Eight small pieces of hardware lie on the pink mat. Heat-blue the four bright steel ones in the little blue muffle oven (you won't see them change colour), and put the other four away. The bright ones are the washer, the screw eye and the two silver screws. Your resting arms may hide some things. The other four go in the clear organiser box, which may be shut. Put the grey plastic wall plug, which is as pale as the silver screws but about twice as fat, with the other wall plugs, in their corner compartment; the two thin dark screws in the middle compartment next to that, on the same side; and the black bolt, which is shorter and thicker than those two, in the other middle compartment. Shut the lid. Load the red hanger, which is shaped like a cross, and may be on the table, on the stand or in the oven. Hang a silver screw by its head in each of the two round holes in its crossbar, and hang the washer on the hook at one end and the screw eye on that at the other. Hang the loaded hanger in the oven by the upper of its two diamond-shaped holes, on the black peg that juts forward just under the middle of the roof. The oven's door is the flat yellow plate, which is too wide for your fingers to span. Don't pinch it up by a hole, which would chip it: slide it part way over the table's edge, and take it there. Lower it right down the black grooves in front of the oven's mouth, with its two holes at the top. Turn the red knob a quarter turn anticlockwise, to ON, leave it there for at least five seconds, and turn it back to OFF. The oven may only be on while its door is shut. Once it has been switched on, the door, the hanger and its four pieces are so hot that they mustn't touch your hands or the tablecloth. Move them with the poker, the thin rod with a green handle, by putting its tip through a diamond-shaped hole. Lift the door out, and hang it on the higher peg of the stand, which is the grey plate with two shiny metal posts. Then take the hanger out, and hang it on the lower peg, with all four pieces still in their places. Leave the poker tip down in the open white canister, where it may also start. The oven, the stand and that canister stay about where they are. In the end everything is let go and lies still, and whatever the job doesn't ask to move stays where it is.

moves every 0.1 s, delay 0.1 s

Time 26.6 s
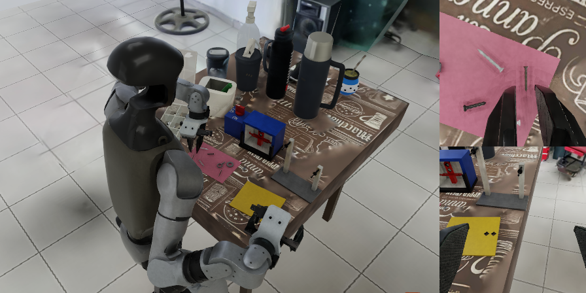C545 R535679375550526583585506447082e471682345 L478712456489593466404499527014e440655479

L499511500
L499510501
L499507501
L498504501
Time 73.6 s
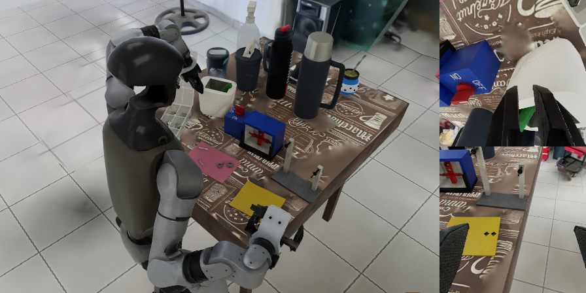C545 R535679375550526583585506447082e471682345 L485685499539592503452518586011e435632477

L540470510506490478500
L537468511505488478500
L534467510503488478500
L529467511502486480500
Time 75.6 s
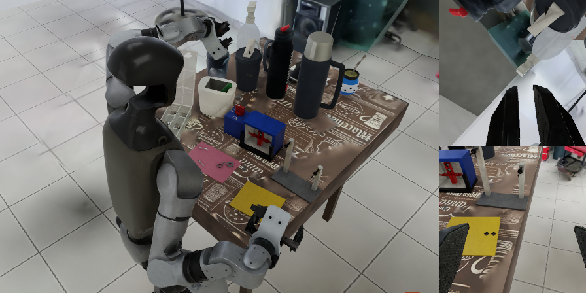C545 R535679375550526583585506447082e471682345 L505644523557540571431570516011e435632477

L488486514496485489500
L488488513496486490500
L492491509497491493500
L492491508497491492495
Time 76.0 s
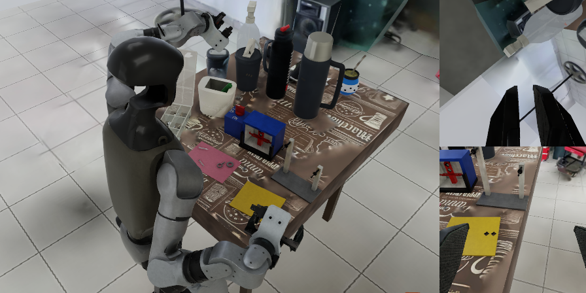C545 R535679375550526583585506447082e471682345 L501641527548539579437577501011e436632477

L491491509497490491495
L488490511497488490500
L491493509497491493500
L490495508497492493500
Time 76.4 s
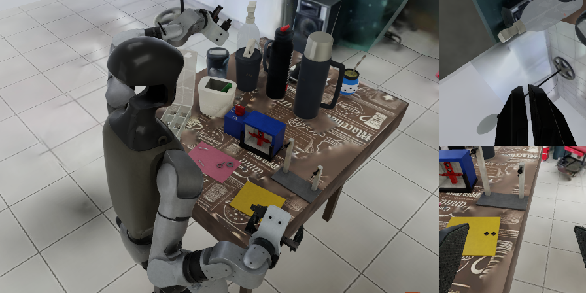C545 R535679375550526583585506447082e471682345 L498639531542538583444582491003e437632478

L489496509497492492500
L487496510496490491500
L487496510497491491500
L487497510497491491500
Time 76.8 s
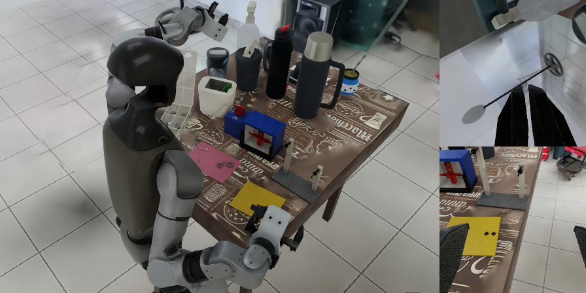C545 R535679375550526583585506447082e471682345 L494639534536538585451585482003e437632478

L487498510496492492500
L485497511496491491500
L486498510497491491500
L486499510497492491500
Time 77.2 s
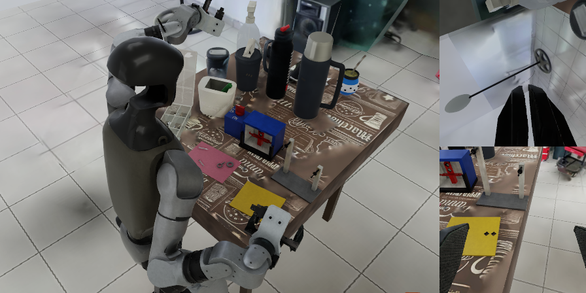C545 R535679375550526583585506447082e471682345 L490639537530540587460588474003e437633478

L486500510497492491500
L486500509496492491500
L485500509496492491500
L489499507498494493500
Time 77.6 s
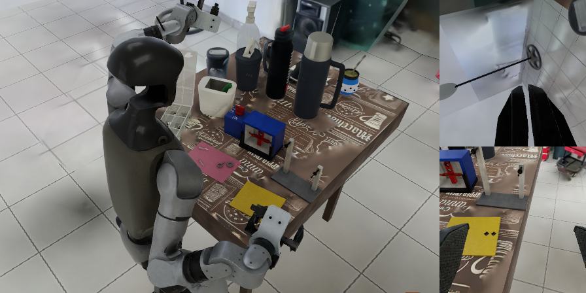C545 R535679375550526583585506447082e471682345 L485640540526541588471590466003e437633478

L489501507498495493500
L488503507497495492500
L486504508496494490500
L486503508496494490500
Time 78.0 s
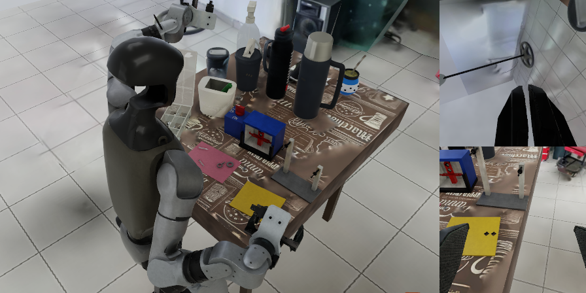C545 R535679375550526583585506447082e471682345 L481642543523543587480590461003e436634478

L488502507497495492500
L488503506497496492500
L488505506497496491500
L487506506497495490500
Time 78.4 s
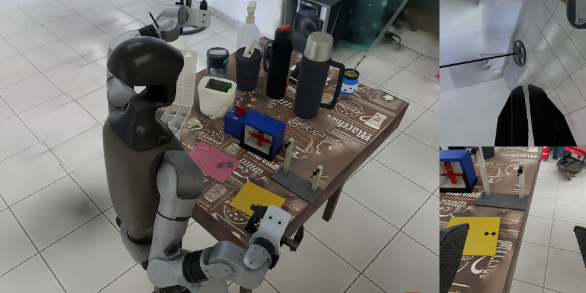C545 R535679375550526583585506447082e471682345 L477644545522545587490589456003e434635478

L488505506496495490500
L489503505497496491500
L489504505497496491500
L488506505497497491500
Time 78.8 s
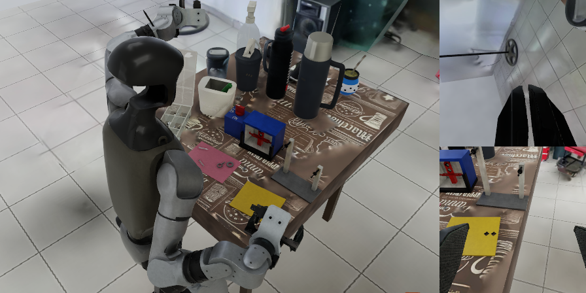C545 R535679375550526583585506447082e471682345 L473647547521547586502588452003e432636478

L488507506496497490500
L488507506496497490500
L492505504497498491500
L492505503497498491500
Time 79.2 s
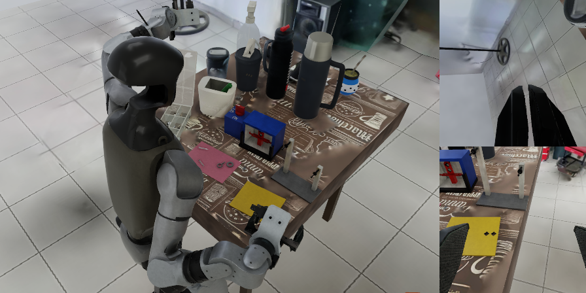C545 R535679375550526583585506447082e471682345 L468651549522549584512584448003e430637478

L491506503496498491500
L490508503495498490500
L489508504495498489500
L493505503497499491500
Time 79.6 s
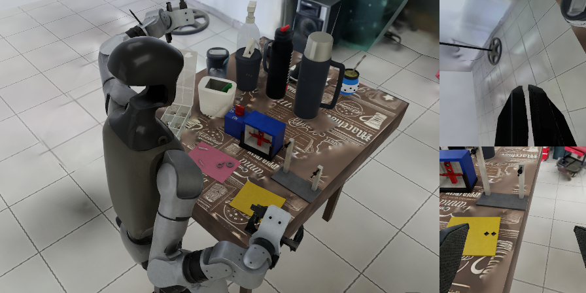C545 R535679375550526583585506447082e471682345 L465654550525552582522580443003e427638477

L494505502497499491500
L493507501496499489500
L491510501495499488500
L493508501495499488500
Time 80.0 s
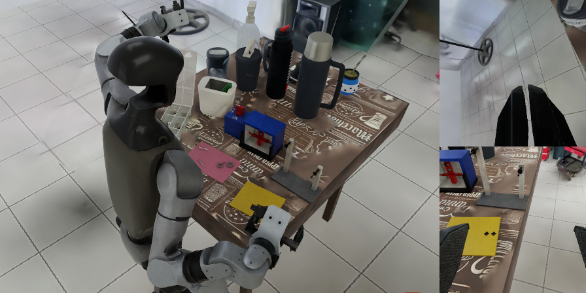C545 R535679375550526583585506447082e471682345 L462658551528554579531573439003e425638476

L494507500495500488496
L493508500494500487500
L492509499494500486500
L495504500496500489500
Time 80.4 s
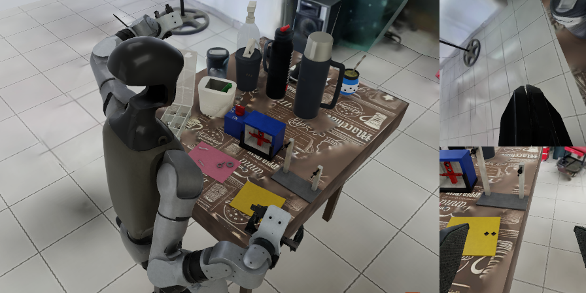C545 R535679375550526583585506447082e471682345 L459663551535556575540564434000e422639476

L496504499495500488500
L495506498494500487500
L494509497493500486500
L495508496492501484500
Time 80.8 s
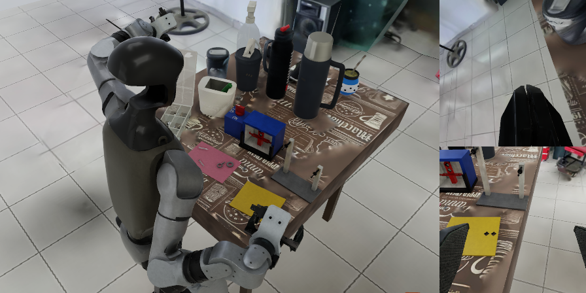C545 R535679375550526583585506447082e471682345 L457667550542557571547553429000e420639475

L495509495491501482500
L495504496493501486500
L497502495493501485500
L497502494492501485500
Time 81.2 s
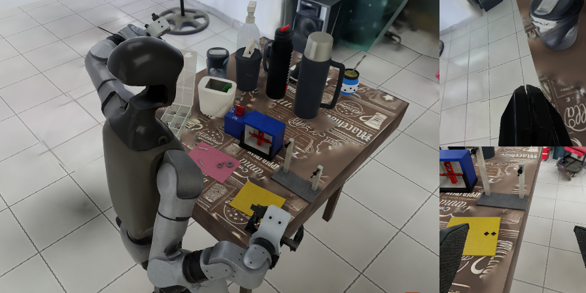C545 R535679375550526583585506447082e471682345 L456672548553556563553536423000e419640474

L496502495493500487500
L497498495493501487500
L498499494493501486500
L497500494493501486500
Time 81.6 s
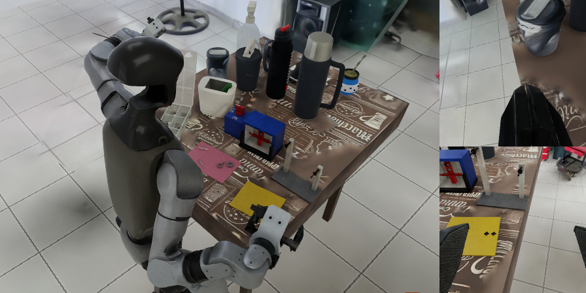C545 R535679375550526583585506447082e471682345 L456674545563554556556519419000e418641474

L500499493493501487500
L500496495494501488500
L499497495494501489500
L498497496495501490500
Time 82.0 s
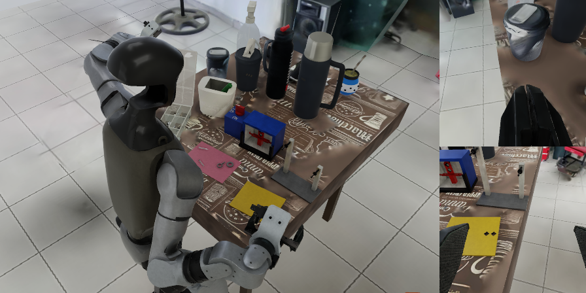C545 R535679375550526583585506447082e471682345 L457675542571550549555503417000e418642474

L497497498497500494500
L498496498498500494500
L497496497497500494500
L498496497497500493500
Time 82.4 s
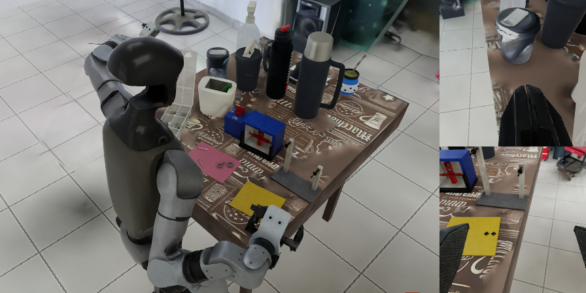C545 R535679375550526583585506447082e471682345 L457675540576546545554494416000e418643474

L498495497497500493500
L497496498497500493500
L497495498497501493500
L497495498497500493500
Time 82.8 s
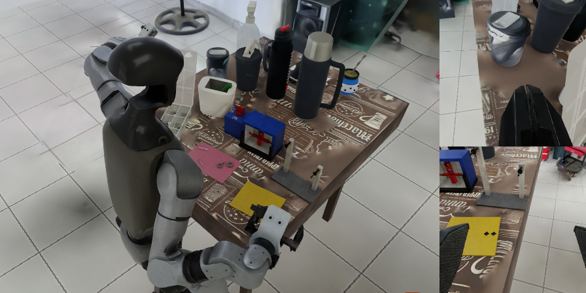C545 R535679375550526583585506447082e471682345 L458674538581542541551486415000e418643474

L497495497496500493500
L497496497497500494500
L498494498497500494500
L497495498497500494500e497507499
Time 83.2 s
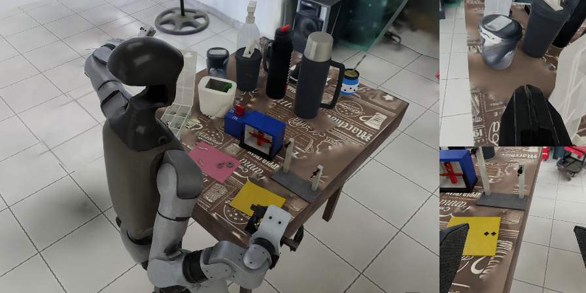C545 R535679375550526583585506447082e471682345 L458674537584538538548479415000e418644474

L497495500498500496500e497507499
L497493502
L500488503502499498500
L497494502
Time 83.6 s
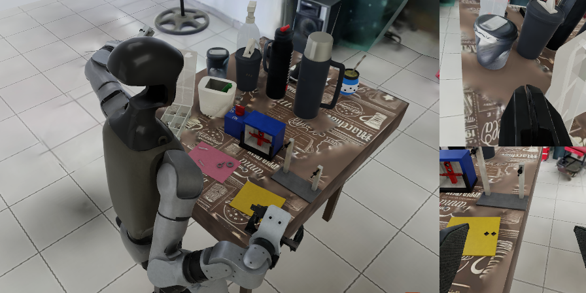C545 R535679375550526583585506447082e471682345 L458674536586536536546474415000e417646474

L497497501
L497495503
L497495502
L496496502
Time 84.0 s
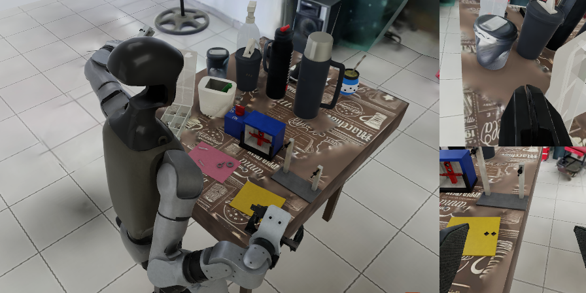C545 R535679375550526583585506447082e471682345 L459674536586536536546474415000e417646474

L496497502
L496495502
L496495502
L497496502
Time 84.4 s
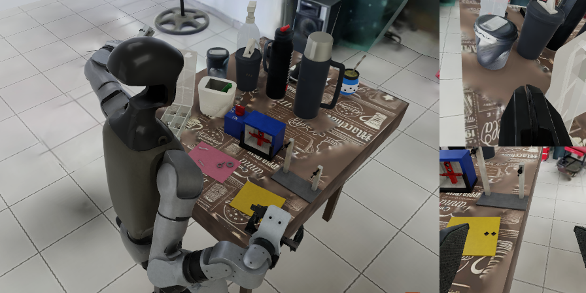C545 R535679375550526583585506447082e471682345 L458674536586536536547474415000e417646474

L497495503
L497495503
L496496502
L496497501
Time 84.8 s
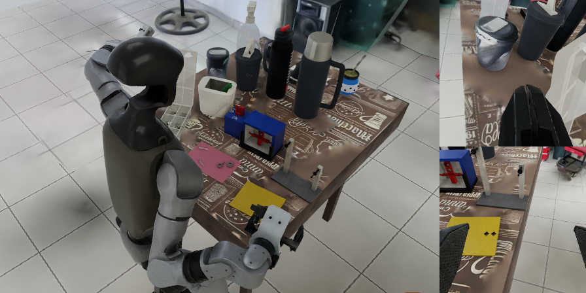C545 R535679375550526583585506447082e471682345 L458674536586536536547474415000e417646474

L497497501
L497495502
L497495502
L497495502
L497495502
L497495502
L496495502
L496495503
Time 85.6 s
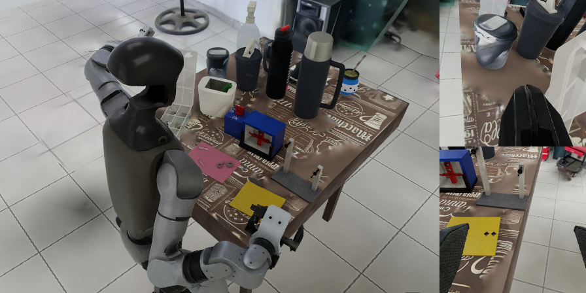C545 R535679375550526583585506447082e471682345 L459674536586536536546474415000e417646474

L496495503
L496495503
L496497501
L496497501
L497497501
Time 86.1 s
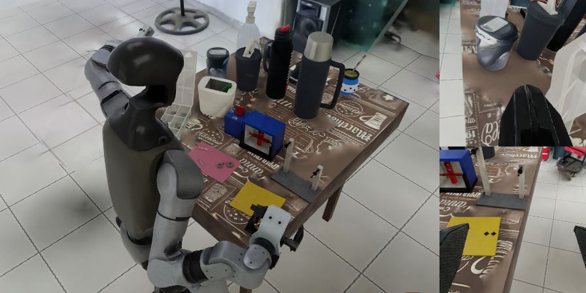C545 R535679375550526583585506447082e471682345 L458674536586536536547474415000e417646474

L497495502
L497495503
L496495503
L496495503
L496497501
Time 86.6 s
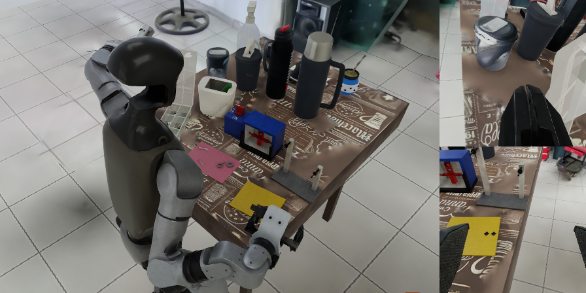C545 R535679375550526583585506447082e471682345 L459674536586536536547474415000e417646474

L497497501
L497496501
L497494503
L497495503
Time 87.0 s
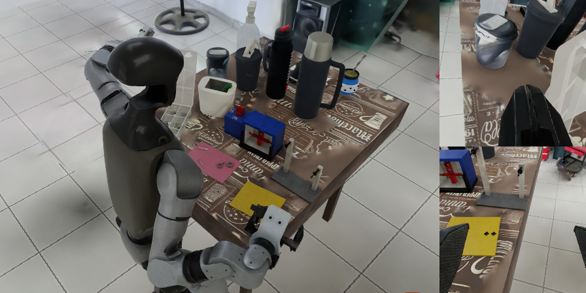C545 R535679375550526583585506447082e471682345 L458674536586536536546474415000e417646474

L496495503
L496497502
L497497501
L497497501
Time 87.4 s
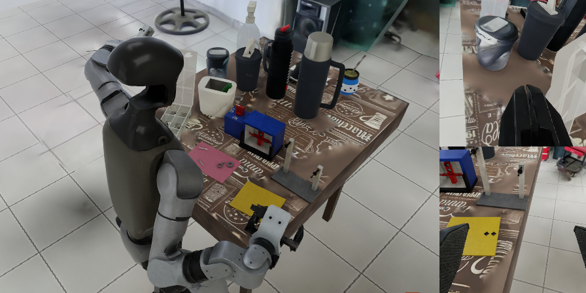C545 R535679375550526583585506447082e471682345 L458674536586536536547474415000e417646474

L497497501
L497495503
L497495502
L496495503
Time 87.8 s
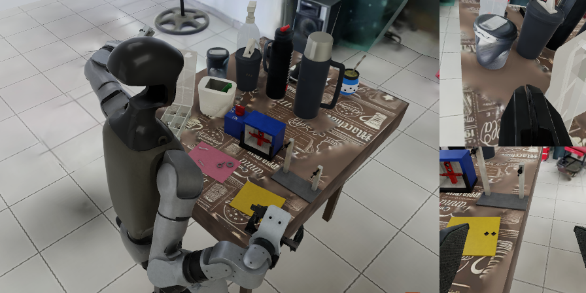C545 R535679375550526583585506447082e471682345 L459674536586536536546474415000e417646474

L496497502
L496496502
L496497501
L497496502
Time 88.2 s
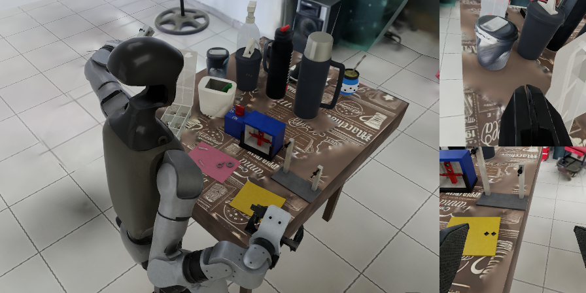C545 R535679375550526583585506447082e471682345 L458674536586536536547474416000e417646474

L497495502
L496495502
L496497502
L497494503
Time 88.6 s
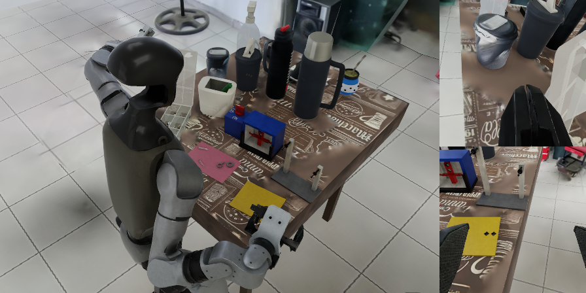C545 R535679375550526583585506447082e471682345 L458674536586536536547474415000e417646474

L497495502
L496498501
L497497501
L497494503
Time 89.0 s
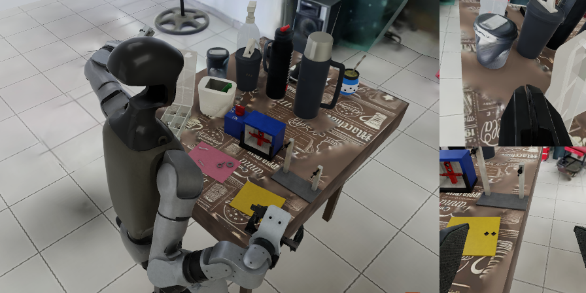C545 R535679375550526583585506447082e471682345 L458674536586536536546474415000e417646474

L497495503
L496495502
L496497501
L497497501
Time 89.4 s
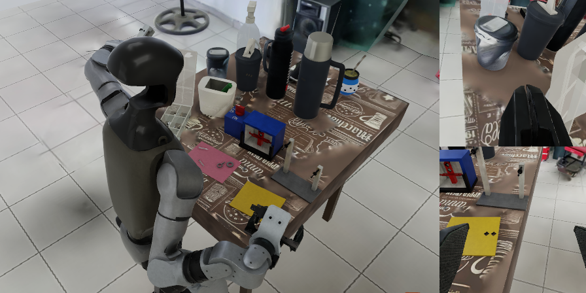C545 R535679375550526583585506447082e471682345 L459674536586536536547474415000e417646474

L497495503
L496494503
L496495503
L496496502
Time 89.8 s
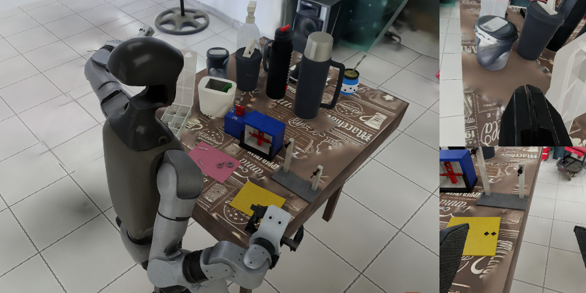C545 R535679375550526583585506447082e471682345 L459674536586536536547474415000e417646474

L497497502
L497497501
L497497502
L497496502
L496495502
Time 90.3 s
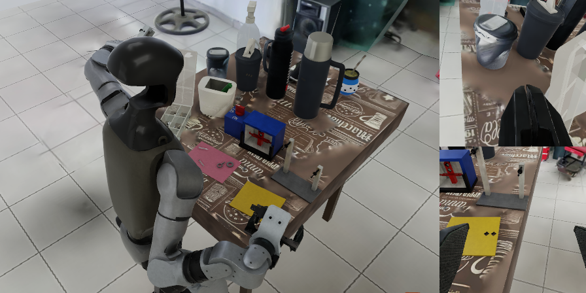C545 R535679375550526583585506447082e471682345 L459674536586536536546474415000e417646474

L496497501
L497497501
L497494502
L497495502
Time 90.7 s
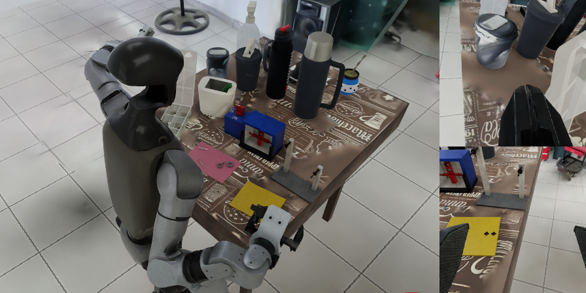C545 R535679375550526583585506447082e471682345 L459674536586536536546474415000e417647474

L497495503
L496495503
L496495503e495510498
L496497502e494523497
L496491503e498533498
L496481507505498498500e508533501
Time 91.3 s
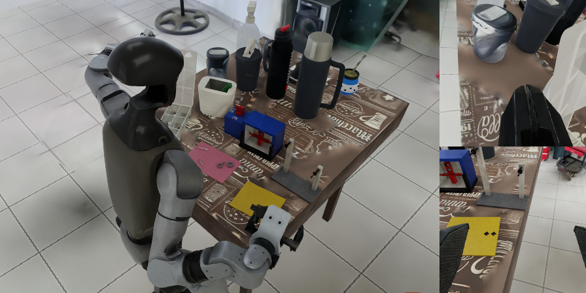C545 R535679375550526583585506447082e471682345 L459677535586537534546471416000e417652474

L492484506505497501500e515526503
L490490505503497503500
L490494503502497504500
L495495501502499502500
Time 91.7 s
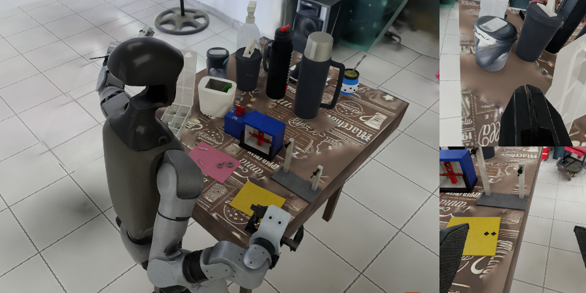C545 R535679375550526583585506447082e471682345 L459674536587534536546472416000e420661474

L499495500
L499497500
L500497499
L500497499
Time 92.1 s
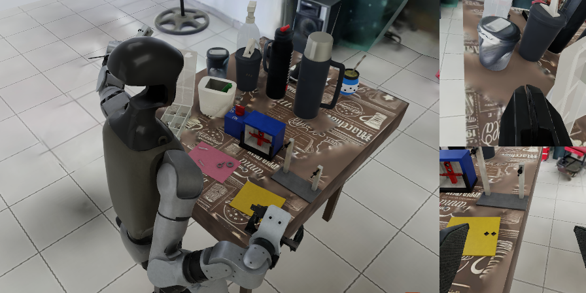C545 R535679375550526583585506447082e471682345 L458674537586535538548472417000e420661474

L500496499
L500497499
L500497499
L500497499
L500497499
L500496500
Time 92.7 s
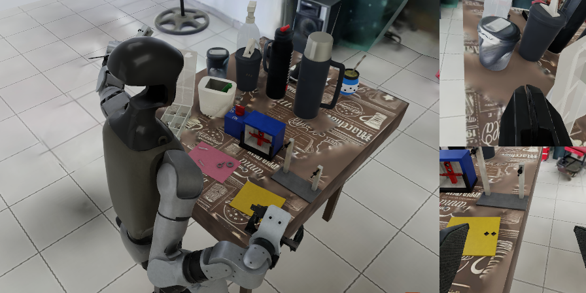C545 R535679375550526583585506447082e471682345 L458674536586535538548473416000e420661474

L500497500
L500497500
L500497500
L500497500
L500497500
L500497500
L500498500
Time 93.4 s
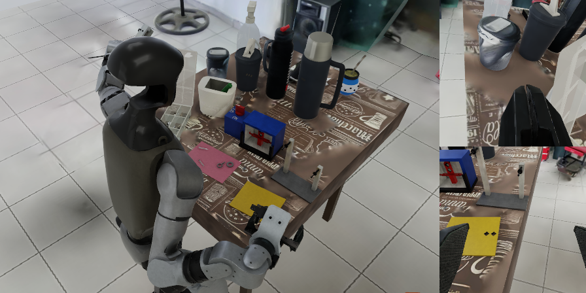C545 R535679375550526583585506447082e471682345 L458674536586535538548473416000e420661474

L500498500
L500498500
L501498500
L501498500
L500498500
L506499501
L511501503
L515503505
L513507504
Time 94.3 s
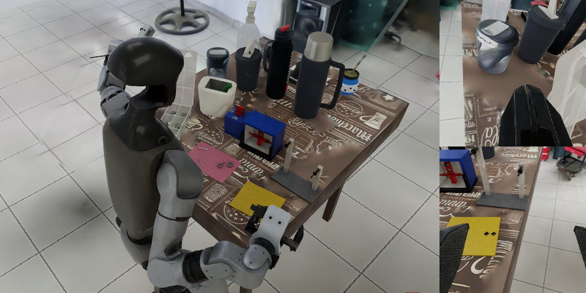C545 R535679375550526583585506447082e471682345 L460673537586534537547474416000e421661475

L512508504
L513508504
L515507505
L511506504
